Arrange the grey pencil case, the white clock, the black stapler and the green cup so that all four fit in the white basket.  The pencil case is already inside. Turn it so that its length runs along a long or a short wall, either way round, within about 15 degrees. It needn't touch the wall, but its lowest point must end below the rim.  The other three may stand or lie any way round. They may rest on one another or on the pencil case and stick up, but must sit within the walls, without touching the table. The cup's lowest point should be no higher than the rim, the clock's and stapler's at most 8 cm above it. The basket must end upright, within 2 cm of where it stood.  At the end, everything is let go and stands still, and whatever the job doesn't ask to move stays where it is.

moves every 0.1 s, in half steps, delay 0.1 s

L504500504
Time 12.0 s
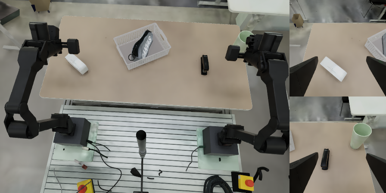C569 R611674376505565576600501492086 L409678388505565576600501492086

L521502519497502499500
L546504537495506498500
L570510554492508497500
L592518563490508498500
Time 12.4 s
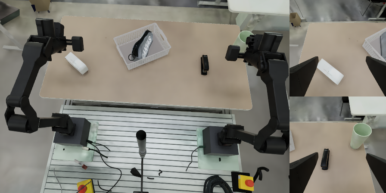C569 R611674376505565576600501492086 L413679391507566575600500491086

L617528567488510499500
L640540564488512499500
L658550555488512499500
L667562541489510501500
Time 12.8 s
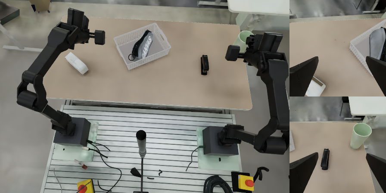C569 R611674376505565576600501492086 L440687405513573567598499482086

L670568526490510503500
L662572510493510504500
L648568497495510503500
L625562486496508504500
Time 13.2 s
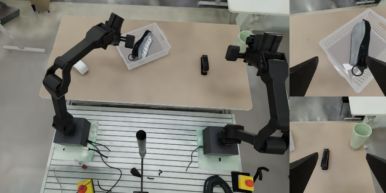C569 R611674376505565576600501492086 L469700409516577562597500476086

L594546486499506503500
L554528491
L521510496
hold
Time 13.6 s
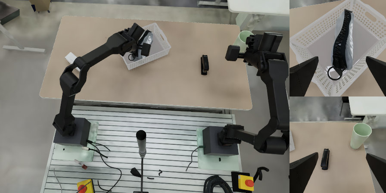C569 R611674376505565576600501492086 L489711406516579559596502471086

L499496503
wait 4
L503508505499502498500
L507520510
L506526512
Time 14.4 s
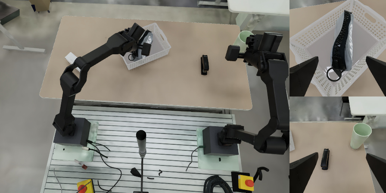C569 R611674376505565576600501492086 L490711407517578560596501472086

L502520508
L501516506
L502518508
L503522510
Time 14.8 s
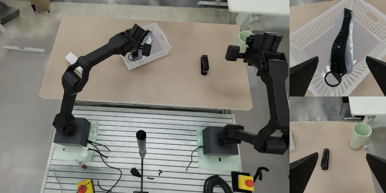C569 R611674376505565576600501492086 L491715409517579559596500471086

L503520510
L504518507
L504516507
L503514505
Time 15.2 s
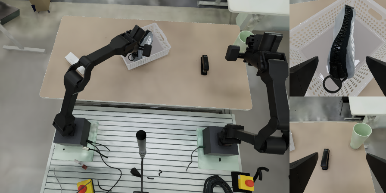C569 R611674376505565576600501492086 L491719410517579559596501471086

L501512506
L501510506
L501510506
L500508504
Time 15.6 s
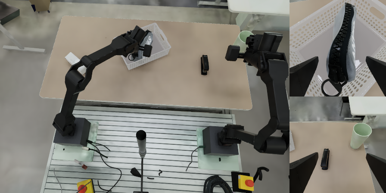C569 R611674376505565576600501492086 L492721412517579559596501471086

L500508504
L500510504
L502510504
L500510504
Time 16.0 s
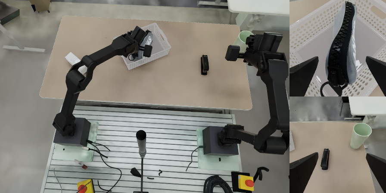C569 R611674376505565576600501492086 L492722412517579559596500471086

L500510504
L500508504
L502510504
L502510504
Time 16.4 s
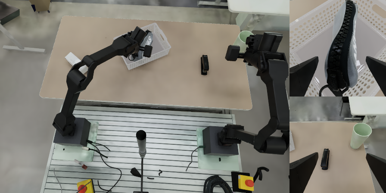C569 R611674376505565576600501492086 L492724413517579559596500471086

L500508504
L499504503500502500495
L498502501500502500495
L500502500500500500492
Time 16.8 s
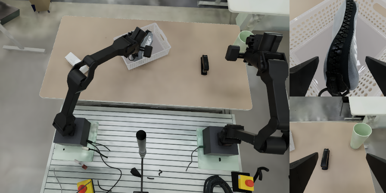C569 R611674376505565576600501492086 L492725414518579559596500471081

L500502500500500500492
L498502501498500501495
L498500501500500500492
L500500500500500500492
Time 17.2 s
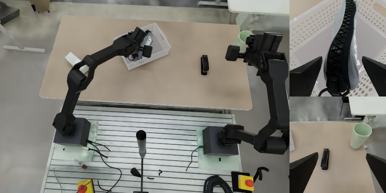C569 R611674376505565576600501492086 L492725414518579559596500471068

L500500500500500500492
L500500500500500500492
L500500500500500500495
L500502500500500500492
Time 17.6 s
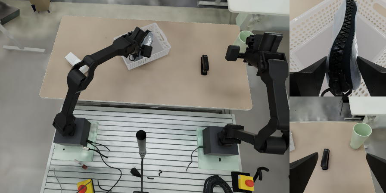C569 R611674376505565576600501492086 L492725414518579559596500471052

L500502500500500500495
L500502500500500500492
L500502500500500500492
L500498500500500500495
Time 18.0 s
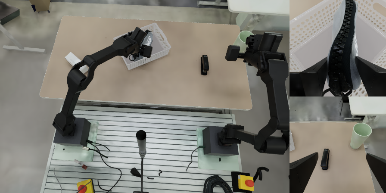C569 R611674376505565576600501492086 L492726414518579559596500471044

L500498500500500500492
L500498500500500500495
L500498500500500500495
L500498500500500500506
